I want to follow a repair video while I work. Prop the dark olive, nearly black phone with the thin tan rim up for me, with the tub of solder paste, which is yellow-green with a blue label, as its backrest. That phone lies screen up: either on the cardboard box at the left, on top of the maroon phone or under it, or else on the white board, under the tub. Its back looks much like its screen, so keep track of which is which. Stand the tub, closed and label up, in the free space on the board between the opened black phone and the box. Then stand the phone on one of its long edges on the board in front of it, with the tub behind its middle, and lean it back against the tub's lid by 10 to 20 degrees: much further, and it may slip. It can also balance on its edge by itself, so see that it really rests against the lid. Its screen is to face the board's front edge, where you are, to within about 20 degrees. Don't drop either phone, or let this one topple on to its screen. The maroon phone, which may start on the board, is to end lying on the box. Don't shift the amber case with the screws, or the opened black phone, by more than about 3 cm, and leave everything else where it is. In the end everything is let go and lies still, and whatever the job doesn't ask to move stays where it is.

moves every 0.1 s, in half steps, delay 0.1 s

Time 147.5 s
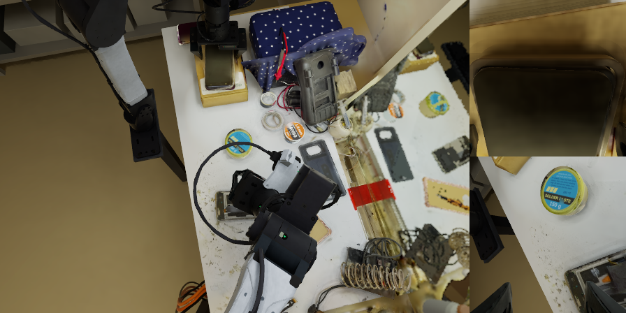C574 R503649280471576559578554469051 L488670373497600498600503506097

L500500500500500500469
L500500500500500500485
L500500500500500500485
L500500500500500500485
R500498500502500502500 L492476490498502498490
R498494498503500505500 L486452481499502496490
R499492496505502507500 L479446457498506489490
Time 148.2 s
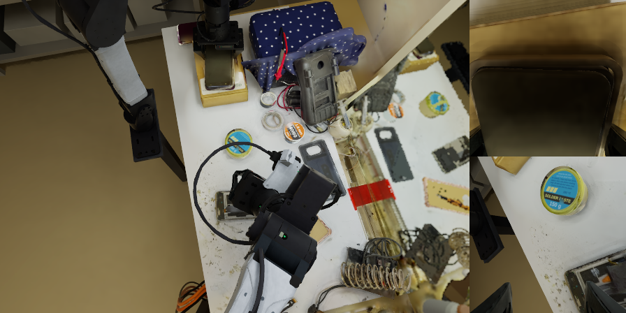C574 R503649280471576559578554469051 L487670372496600497600504505081

R499490496504502509500 L480444440503508478490
R498484498506502511500 L477452426502512474490
R498480500507502508500 L484466441500510482490
R496478499508502510500 L493472435498512481490
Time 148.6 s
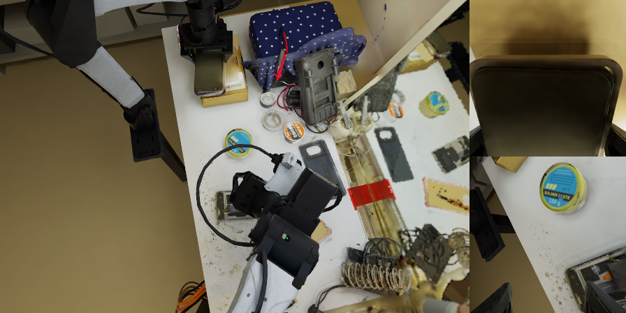C574 R503649279469575559577556469051 L482664364503600497600497503081

R497478497508502512500 L496474425496514479490
R497474495509502514500 L495470411497514475490
R497476497508502510500 L500472434496510479490
R495474497508502512500 L506476432494508478490
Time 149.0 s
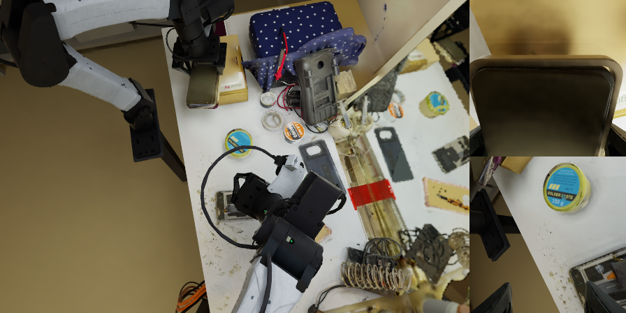C574 R503649278467573560574559469051 L480661353512599496599488495081

R493472494509502514500 L512480423494508478490
R495470493509504514500 L516478407494510472490
R495470495510504512500 L514478434495504476490
R495470497510502512500 L518480434493504476490
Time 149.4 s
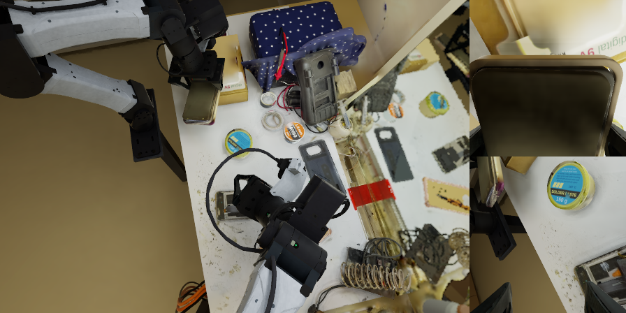C574 R502648278464570562571564469051 L481659341521598493597478487081

R495468497510502512500 L524482427491506476490
R495468495512502513500 L527480412490508471490
R495470495510502510500 L518480434490502479490
R495470497510502510500 L516482436490502479490
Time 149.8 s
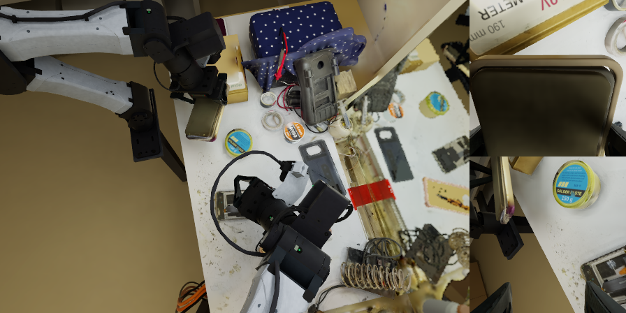C574 R502646277461567563567568469051 L484658330532594489592466480081

R497468497510502510500 L521482429491504478490
R497470497510502510500 L524480417491506474490
R497472497509502508500 L516482444494500482490
R495472497509502508500 L515484450494496482490
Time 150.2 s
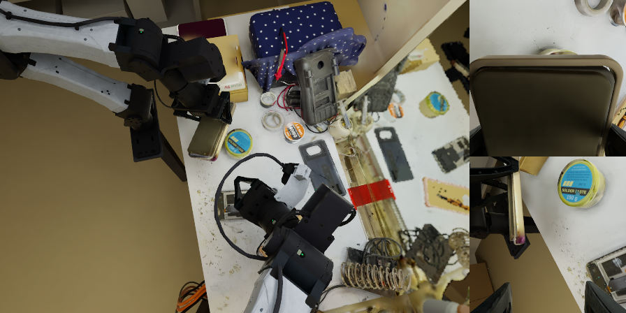C574 R502645276459564565564571470051 L488657317541589482585455474081

R496472499509502508500 L519484451496498481490
R497472497509502508500 L518482447494500478490
R498474500509502506500 L514482456496498483490
R498474500509502506500 L511482468495496485490
